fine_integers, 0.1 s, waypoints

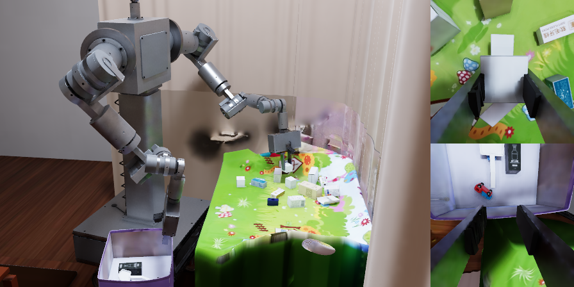R 323 -545 90, -26 10 -96, -38 90 20, 34. L 596 207 94, 17 -16 -97, -62 -79 2, 31. Camera 943 -1737 923, -32 88 -34, 94 34 0
32318,-54516,9019,6074,-28342,-2243,3422,59650,20720,9368,28622,-9873,3233,3102

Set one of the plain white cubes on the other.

32389,-54541,9064,6068,-28369,-2254,3430,60875,19760,8656,28726,-9658,3205,2863
